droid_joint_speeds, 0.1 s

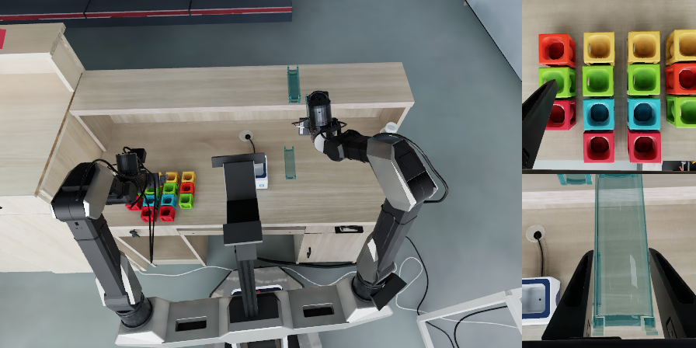R joints 27 89 -63 -8 -31 10, 433 -239 329, 84 -8 -54, -10 -99 -1, 40. L joints -3 98 -36 -29 -1 2, 391 316 158, 64 -6 -76, -10 -100 0, 105. Camera -190 -30 1108, 50 -3 -87, -10 -99 -2

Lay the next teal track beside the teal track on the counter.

[-0.04, 0.06, 0.59, -0.67, 0.06, -0.02, 0.74, 0.00, 0.00, 0.00, 0.00, 0.00, 0.00, 0.00]
